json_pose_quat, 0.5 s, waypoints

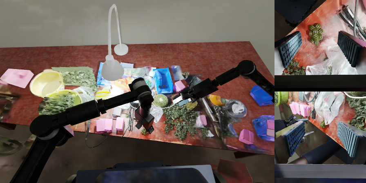R 422 -224 225, -12 70 -71, 12 -70 -71, 54. L 331 -26 103, 1 0 -100, 72 69 1, 61. Camera 65 18 946, 52 -2 -85, -4 -100 0
{"right": {"position": [0.422, -0.224, 0.225], "rotation": [0.380, -0.921, -0.079, 0.031], "gripper": 0.054}, "left": {"position": [0.331, -0.026, 0.103], "rotation": [0.004, 0.391, 0.921, 0.004], "gripper": 0.061}}

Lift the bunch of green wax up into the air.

{"right": {"gripper": 0.056}, "left": {"position": [0.330, -0.036, 0.077], "rotation": [0.002, 0.395, 0.919, -0.001], "gripper": 0.056}}
